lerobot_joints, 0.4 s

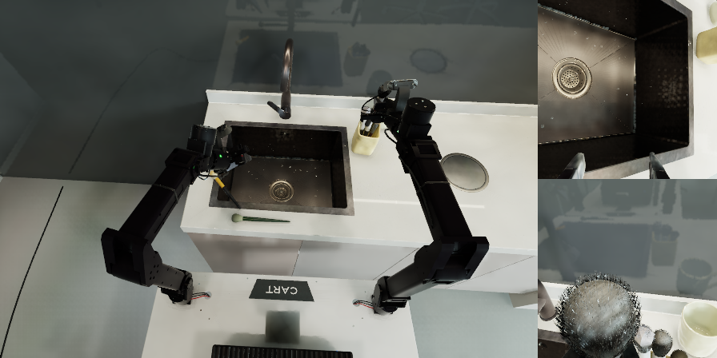R joints 1 88 85 -9 -8 -1, 501 -262 299, 95 18 -25, 18 -98 -3, 19. L joints -13 83 72 -36 26 -33, 364 135 169, 48 -57 -67, -2 -77 64, 40. Camera -143 34 912, 51 2 -86, 4 -100 0
{"right_j1.pos": 0.9, "right_j2.pos": 88.5, "right_j3.pos": 85.1, "right_j4.pos": -9.4, "right_j5.pos": -8.0, "right_j6.pos": -1.2, "right_grip.pos": 22, "left_j1.pos": -13.5, "left_j2.pos": 83.2, "left_j3.pos": 72.4, "left_j4.pos": -36.4, "left_j5.pos": 26.0, "left_j6.pos": -33.4, "left_grip.pos": 46}

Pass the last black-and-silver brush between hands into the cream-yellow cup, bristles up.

{"right_j1.pos": -1.8, "right_j2.pos": 97.9, "right_j3.pos": 86.5, "right_j4.pos": -3.1, "right_j5.pos": -0.8, "right_j6.pos": -1.0, "right_grip.pos": 0, "left_j1.pos": -15.0, "left_j2.pos": 100.5, "left_j3.pos": 96.0, "left_j4.pos": -73.9, "left_j5.pos": 7.4, "left_j6.pos": -49.7, "left_grip.pos": 47}
